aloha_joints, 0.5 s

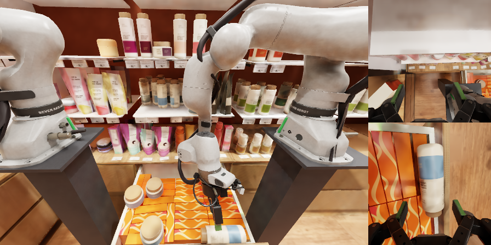R joints 76 82 12 -96 -148 197 -41, -156 -140 280, -40 -13 -91, -92 3 40, 86. L joints 27 -86 32 -157 15 97 39, 137 683 956, 49 -1 -87, 1 -100 2, 91. Camera -427 -3 851, 89 -3 -46, -2 -100 1
[0.466, -1.506, 0.564, -2.740, 0.265, 1.693, 0.673, 1.00, 1.324, 1.432, 0.215, -1.674, -2.578, 3.445, -0.718, 0.95]

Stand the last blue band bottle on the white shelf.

[0.466, -1.506, 0.564, -2.740, 0.265, 1.693, 0.673, 1.00, 1.347, 1.418, 0.201, -1.693, -2.559, 3.469, -0.745, 0.94]
